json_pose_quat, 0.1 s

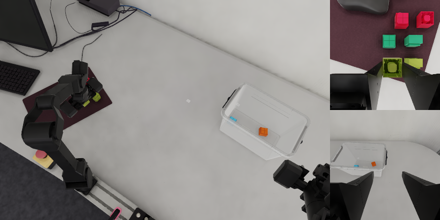R 351 -302 329, 77 -2 -63, -2 -100 0, 53. L 263 526 66, 6 34 -94, 99 -12 2, 27. Camera 53 -29 935, 37 23 -90, 53 -85 0
{"right": {"position": [0.351, -0.302, 0.329], "rotation": [0.006, 0.904, -0.009, 0.428], "gripper": 0.053}, "left": {"position": [0.263, 0.526, 0.066], "rotation": [0.110, -0.736, -0.654, -0.136], "gripper": 0.027}}

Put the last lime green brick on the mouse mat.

{"right": {"rotation": [0.006, 0.904, -0.010, 0.427]}, "left": {"position": [0.263, 0.525, 0.054], "rotation": [0.109, -0.735, -0.655, -0.135], "gripper": 0.013}}
